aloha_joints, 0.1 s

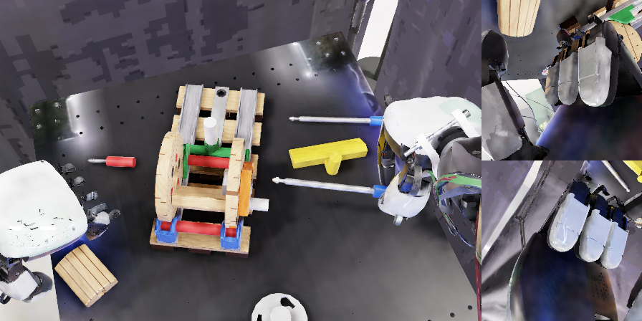R joints -15 -53 37 114 67 -146, 401 -168 111, 13 50 -86, -91 40 10, 11, tips 33 88 69, 33 51 73, 25 75 6, 39 75 -6, 52 74 -22. L joints 37 -57 84 78 -48 4, 449 201 66, -22 -21 -95, 56 -83 5, 59, tips 21 -111 72, 20 -26 75, 23 -72 9, 39 -70 -3, 56 -67 -12. Camera 171 74 698, 47 -14 -87, -29 -96 0
[0.638, -0.989, 1.469, 1.356, -0.830, 0.067, 0.63, 0.021, -0.111, 0.072, 0.020, -0.026, 0.075, 0.023, -0.072, 0.009, 0.039, -0.070, -0.003, 0.056, -0.067, -0.012, -0.266, -0.930, 0.641, 1.998, 1.168, -2.544, 0.12, 0.033, 0.088, 0.069, 0.033, 0.051, 0.073, 0.025, 0.075, 0.006, 0.039, 0.075, -0.006, 0.052, 0.074, -0.022]

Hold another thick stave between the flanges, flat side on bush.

[0.637, -1.025, 1.499, 1.403, -0.846, 0.064, 0.70, 0.021, -0.110, 0.072, 0.020, -0.027, 0.074, 0.023, -0.072, 0.009, 0.039, -0.070, -0.003, 0.056, -0.067, -0.012, -0.266, -0.930, 0.641, 1.998, 1.168, -2.544, 0.00, 0.033, 0.088, 0.069, 0.033, 0.051, 0.073, 0.025, 0.075, 0.006, 0.039, 0.075, -0.006, 0.052, 0.074, -0.022]
